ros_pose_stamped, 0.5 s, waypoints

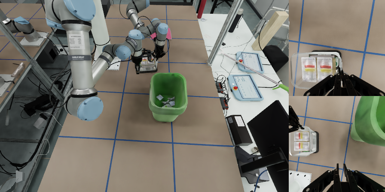R 327 -343 205, 0 0 -100, 14 -99 0, 20. L 478 -82 97, -9 -1 -100, 99 14 -9, 3. Camera 425 -1125 1021, -4 57 -82, 100 5 -1
right_pose: {position: {x: 0.3273, y: -0.3433, z: 0.2052}, orientation: {x: 0.998, y: 0.069, z: -0.001, w: 0.000}}
right_gripper: {position: 0.0203}
left_pose: {position: {x: 0.4782, y: -0.0818, z: 0.0971}, orientation: {x: -0.656, y: -0.754, z: 0.034, w: 0.030}}
left_gripper: {position: 0.0034}

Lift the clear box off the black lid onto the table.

right_pose: {position: {x: 0.3272, y: -0.3433, z: 0.2051}, orientation: {x: 0.998, y: 0.069, z: -0.001, w: 0.001}}
left_pose: {position: {x: 0.4790, y: -0.0812, z: 0.1311}, orientation: {x: -0.656, y: -0.754, z: 0.034, w: 0.030}}
left_gripper: {position: 0.0002}
